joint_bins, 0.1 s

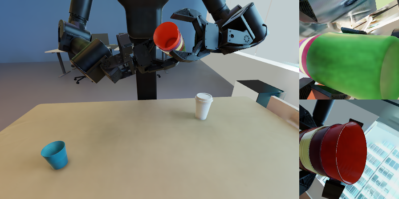R joints -17 -22 40 -90 -57 33 66, 284 114 410, -23 94 26, 61 34 -71, 75. L joints 0 41 -8 -105 -90 -52 43, 353 64 454, 21 -96 18, 44 -7 -90, 103. Camera 806 -2 466, -89 2 -45, 3 100 -3

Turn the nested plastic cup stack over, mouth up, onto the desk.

128 128 128 128 128 128 128 155 133 134 132 130 126 129 137 255
